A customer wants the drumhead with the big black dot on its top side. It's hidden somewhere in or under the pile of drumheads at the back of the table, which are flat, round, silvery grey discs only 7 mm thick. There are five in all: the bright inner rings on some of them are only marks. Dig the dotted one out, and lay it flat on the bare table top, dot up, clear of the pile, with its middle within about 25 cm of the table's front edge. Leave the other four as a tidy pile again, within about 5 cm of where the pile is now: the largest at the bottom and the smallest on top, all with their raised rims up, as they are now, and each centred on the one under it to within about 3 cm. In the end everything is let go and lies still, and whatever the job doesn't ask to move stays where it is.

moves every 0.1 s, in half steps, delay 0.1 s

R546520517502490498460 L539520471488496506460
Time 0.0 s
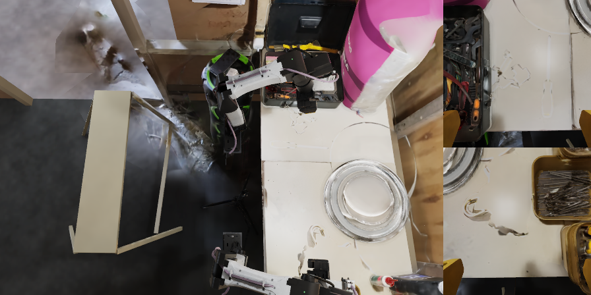C575 R586753207546589499500499400094 L588754367545589497497498400094

R591540536502478496460 L577538444476490509460
R623562551504468498460 L608554423466486511477
R623574557506464502460 L612554415462482509495
R619574559506462500460 L608548411460480507500
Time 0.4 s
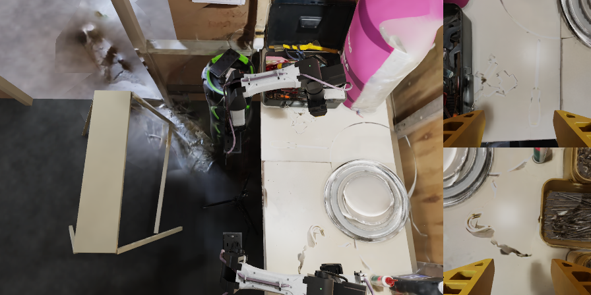C575 R602759211549587504510499401034 L600763359539592489500489401052

R619572561506460496477 L608544409460480507500
R617574561506456496495 L608550409458480507500
R617576561506454494500 L606556409458480509500
R619572559506452490500 L600562410458482511500
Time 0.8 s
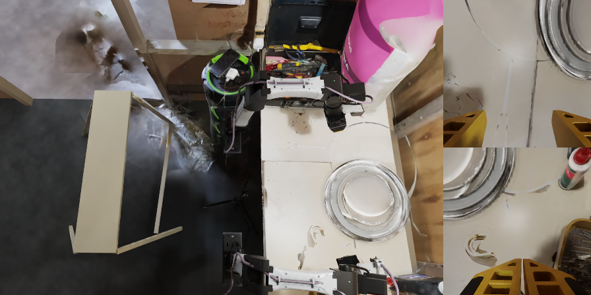C575 R622775219546587515529501404000 L618775346535591477509472404050

R621564561506448486500 L598566410456482511500
R615566561506446484500 L594574414456482511500
R613572561508444484500 L590578414456482511500
R603584557508440484500 L584586418454484513500
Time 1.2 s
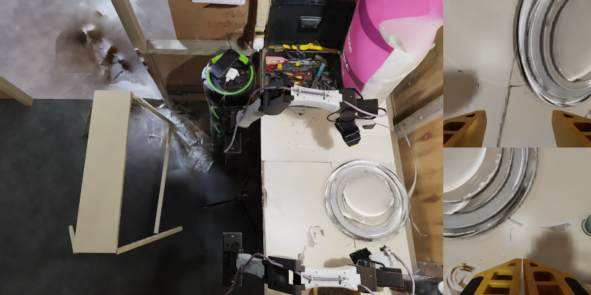C575 R641791226543586528550503413000 L635791335532587463520456413050

R599592554510438482500 L578590422454484515500
R581584550508442482500 L560582433456486515500
R565570544508448482500 L545570441462488513500
R547538535508460482500 L531540455470492507500
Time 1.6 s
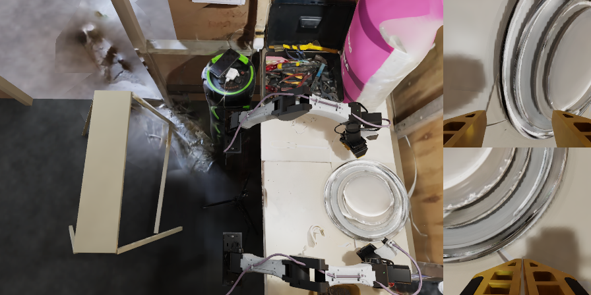C575 R654810232535584541571505430000 L647809326531581450532442425050

R535516529508468484500 L521522463476496505500
R524496521506480486500 L513504470482498504500
R518488516506486490500 L509496476488500500500
R514486512504492492500 L508492480490502498500
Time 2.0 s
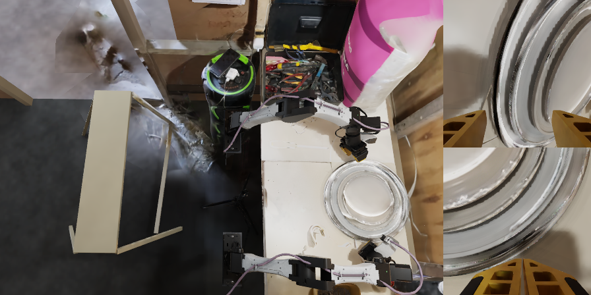C575 R658816234533582547580503440000 L649815323530577444537437432050

R512488512504494494500 L506492482492502498500
R510492510504496494500 L504492484494504498500
R510492510504496494500 L504494484494504498500
R510494510504496496500 L504494486
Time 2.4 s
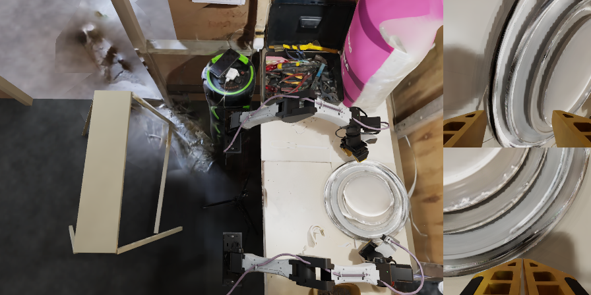C575 R659815235533581548581502441000 L650814322530576443537435433050

R508496508 L506496488
R504498506 L506496494
R498502504 L504496498
hold
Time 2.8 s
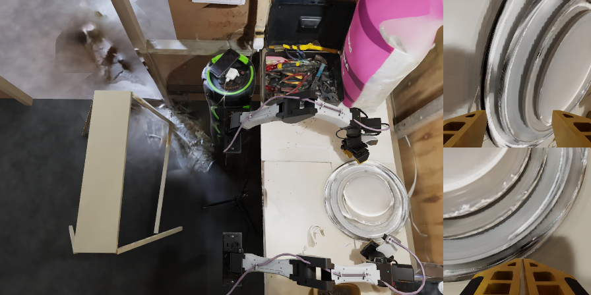C575 R660814236534579550582501442000 L650814320530575441536434434050

hold
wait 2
R500520508
R502540516
R498560516
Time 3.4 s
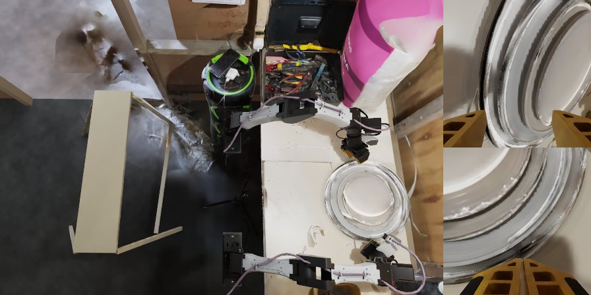C575 R661814236536579550582499443000 L650814320530575441535434434050

R486582514500502510500
R480582504500504512500
R480572498500504512500
R480558494500504510500
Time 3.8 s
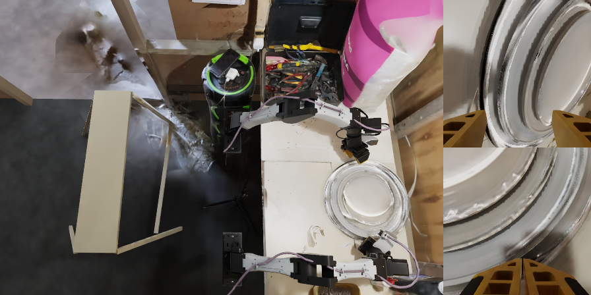C575 R662823239536578551583498444000 L650814320530575441535434434050

R482552492500504508500
R480552492500504508500
R478558491500504510500
R472568487498506514500
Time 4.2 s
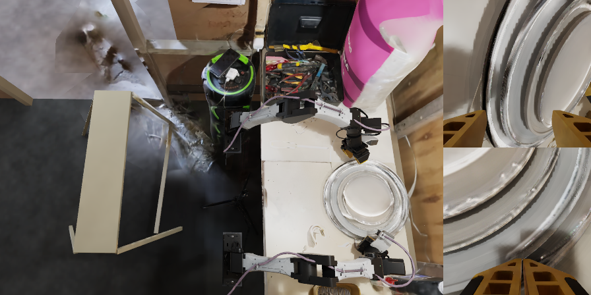C575 R663826240538577552583497445000 L650814320530575441535434434050

R466578485498506516500
R462588481496506518500
R456598481493508522500
R455598479489508524500
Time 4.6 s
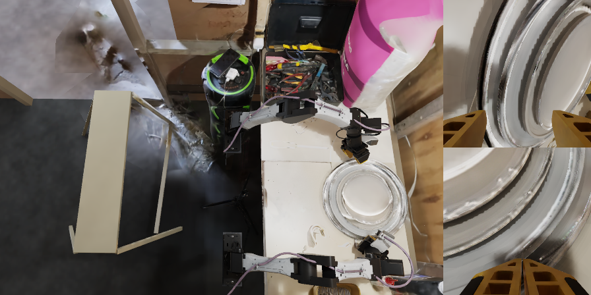C575 R664826241541572556584495446000 L650814320530575441535434434050

R455598479487508526500
R453598477487510528500
R453598477487510528500
R453598477487510528500
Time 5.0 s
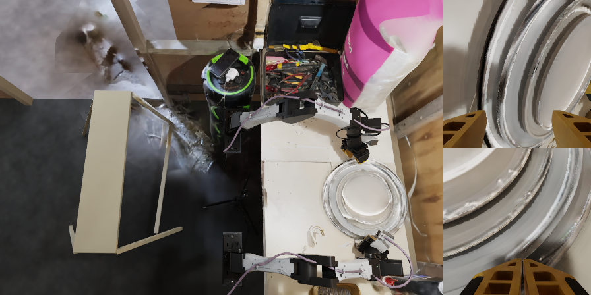C575 R664826241541571557584494446000 L650814320530575441535434434050

R453598477487510528500
R453598477487510528500
R453598477487510528500
R447612471485512534500
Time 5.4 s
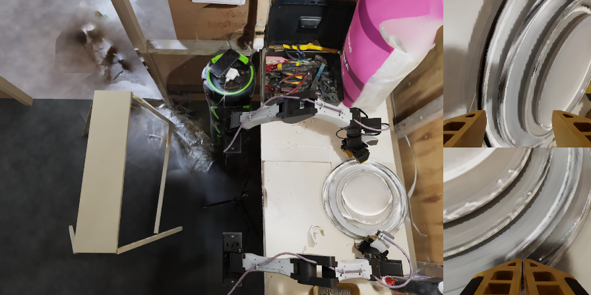C575 R664826241542571557584494446000 L650814320530575441535434434050

R439626464481514538500
R435638456479514539500
R427650450475516543500
R421662448473518547500
R413672446471518549500
R415670446471518549500
R417666446471518549500
R417666446471518547500
R417666446471518547500
R417666446471518547500
R417666446471518549500
R417666446471518549500
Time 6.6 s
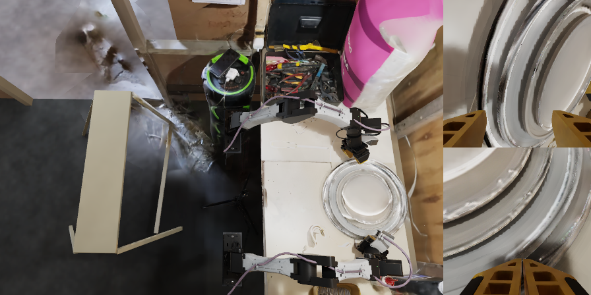C575 R664826241542571557584494446000 L650814320530575441535434434050

R417666446471518549500
R417666446471518549500 L496518506
R417666446471518549500 L490538510
R417666446471518549500 L480556514
R417666446471518549500 L468572517502500510500
R417666446471518549500 L474562511502500508500
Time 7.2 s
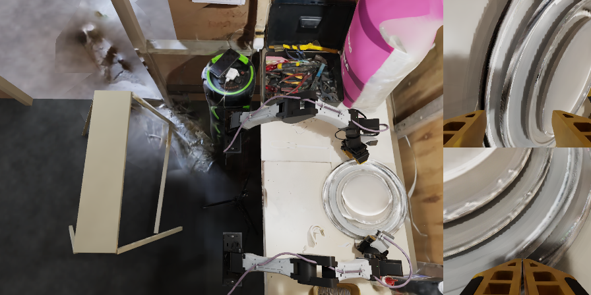C575 R664826241542571557584494446000 L651817320532574440533432434050

R417668446471518549500 L478554505502500508500
R417666446471518549500 L482546500502500508500
R417668446471518549500 L484542496502500510500
R417666446471518549500 L484538492502500510500
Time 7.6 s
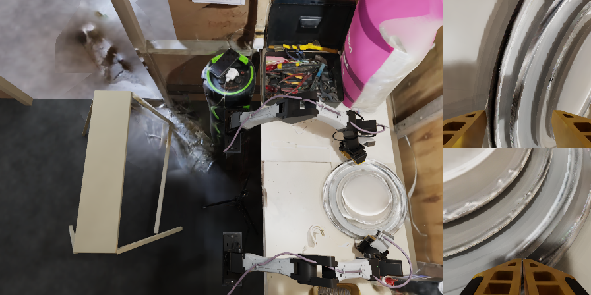C575 R664826241542571557584494446000 L651820320533573441532432434050

R417666446471518549500 L488536486500500510500
R417666446471518549500 L490528480500500510500
R417666446471518549500 L493520474500500508500
R417666446471518549500 L494502480494500500500
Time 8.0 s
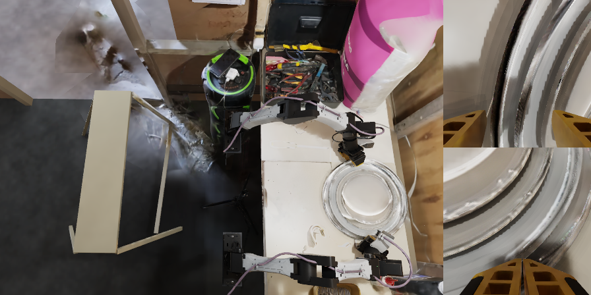C575 R664826241542571557584494446000 L650823319532574441534433434050

R417668446471518549500 L496488490488500494500
R417668446471518549500 L490482494478500489500
R417668446473518549500 L478476493468502489500
R417666448473518549500 L472466495462504489500
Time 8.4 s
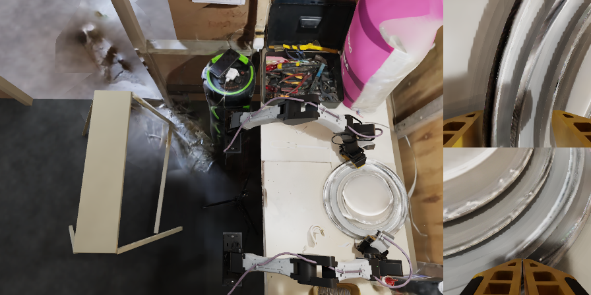C575 R664826241542571556584494446000 L653823317538569438529428437050

R417666448473518549500 L472462491460506489500
R417666448473518549500 L472462487458508489500
R417666446473518549500 L472462483458508489500
R417666446473518549500 L474464479456508489491
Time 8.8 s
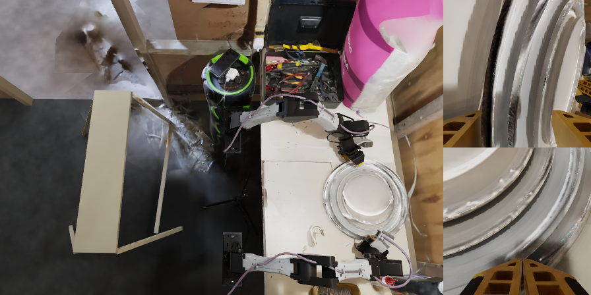C575 R664826241542571556584494446000 L653822318545553428519416450050

R417666448473518547500 L477464475456510491491
R417666448473518549500 L477470463454512493490
R417668448473518549500 L473486455454514499494
R417668448473516549500 L463510459460516509471
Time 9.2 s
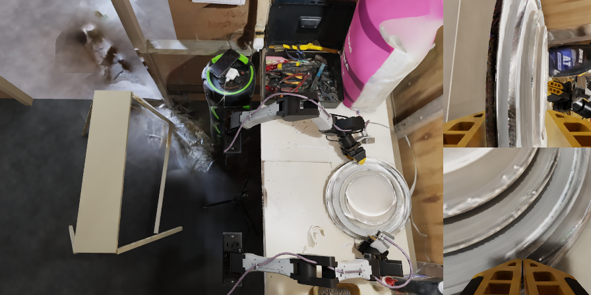C575 R664825240542571556584493446000 L656814317553529421502406467038

R417670450473516549500 L459522467466516519473
R415672450473516549500 L459518471478516519477
R415672450473516549500 L463514473486516518485
R415672450473516549500 L463520475494516514487
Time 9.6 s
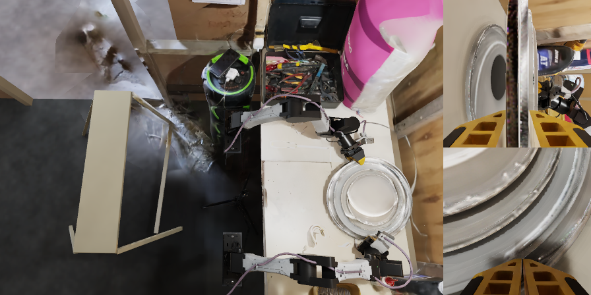C575 R664825240542571556584493445000 L656813315553517417501402481013

R417670450473516549500 L463520475494516514488
R437620464477514541500 L463516475494516514488
R457572479483510536500 L463512475494514512490
R474532489485508532500 L463506475490516512490
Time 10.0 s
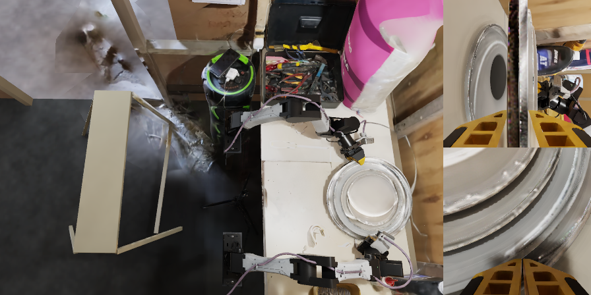C575 R663825240541573555583495445000 L656813315553517417502402482013

R502488500492506518500 L463502475484516510490
R498460492494506508500 L465500475486514512490
R486434480494506502500 L467500479490514514490
R471422463496506500500 L470494479492514510490
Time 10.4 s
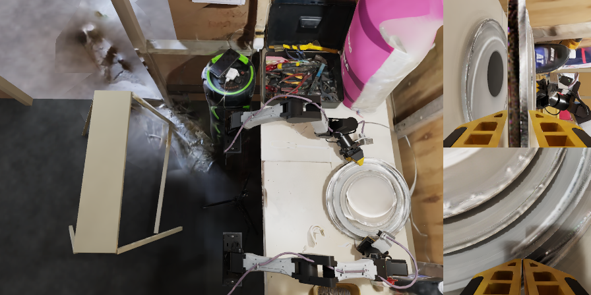C575 R661825239532579552583503444000 L655813315552514416502401485013

R463402453496504494500 L472492479494514508490
R475410459496504490500 L474494481494512506490
R487430466498504490500 L478494485496510506490
R491456476498504494500 L480494490496508506490
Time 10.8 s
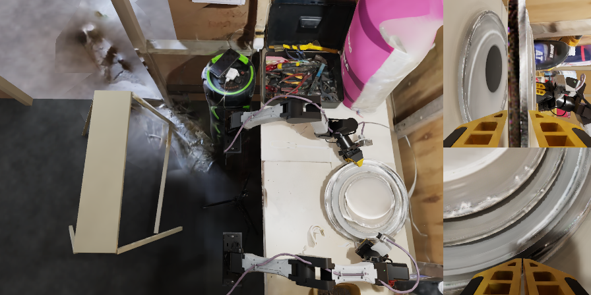C575 R656818237531580552583504444000 L654813313550514414504401487013

R488474484 L480494490496508504490
R488474486 L482492492496508504490
R490472486 L488488492498506500490
R494470486 L494486496
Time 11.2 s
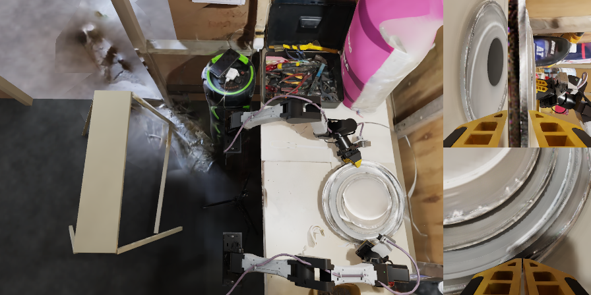C575 R656816236532580551583503444000 L651814312547514413507401488013

R500472488 L498486498
R500482492 L502486502
L502486502
R498508500 L502486502
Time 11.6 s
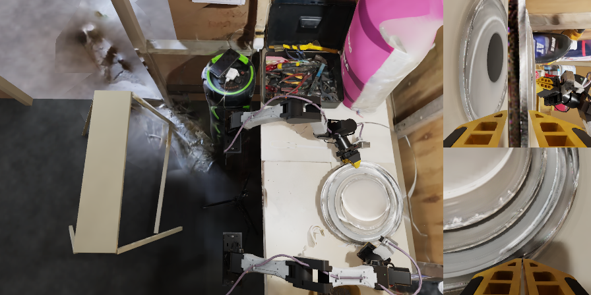C575 R656812234535579551582501443000 L651814312546514412507401488013

R498508500 L502486502
R498508500 L504486502
R500508500 L504486502
R500506500 L504490502
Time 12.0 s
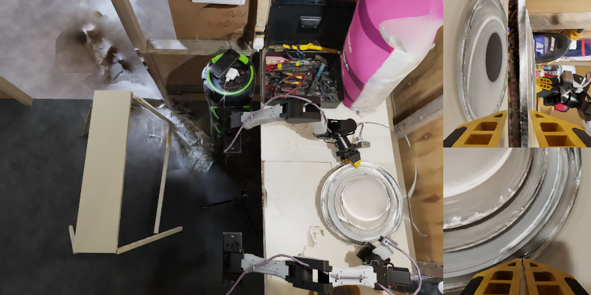C575 R655812234534579551582502443000 L651813312546514412507401488013

R502504500 L504494502
R502504500
R502504500
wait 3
L494496512496492498490
L483494522492486496490
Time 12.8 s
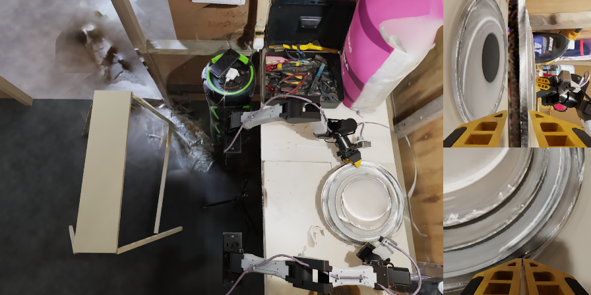C575 R655812234534579550582501443000 L651812312546513412505401488013

L471492533488478500490
L469494539486474506490
L469482549484468506490
L471472559482464504490
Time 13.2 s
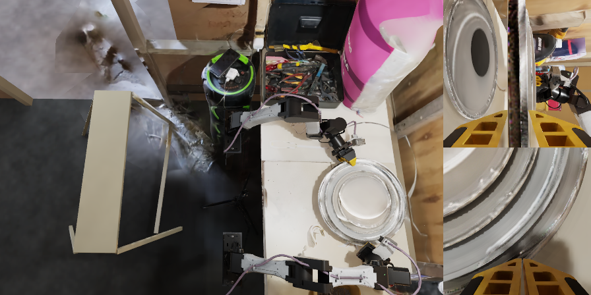C575 R655812234534579550582501443000 L644809314552505415499400494013

L470454571484460504490
L472442579484458504490
L474424581488460502490
L476412583490464502490
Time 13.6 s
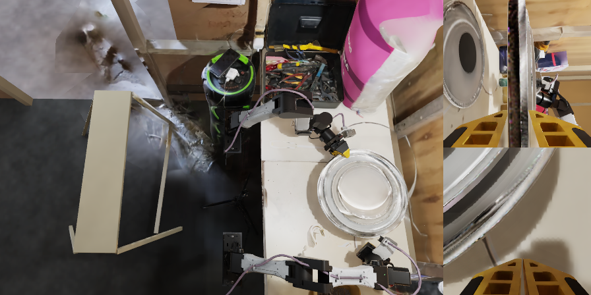C575 R655812234534579550582501443000 L636800321563498423497400500013

R511504524504506500522 L476406583492468502490
R521504551506514502522 L476408583494472504490
R530508567508520502536 L476412581496476504490
R530518581510522506523 L474416579496480504490
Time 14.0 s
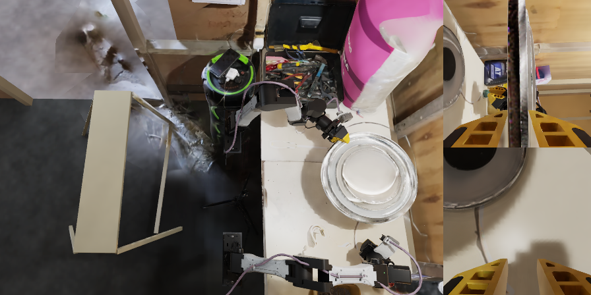C575 R658811237538578550580500440028 L631781333572495431496400502013

R534524577512526508533 L474418579498486504490
R538528567512528510523 L470420579498490504490
R543526559512530510532 L472426575498494502490
R547524559512530508522 L474424573
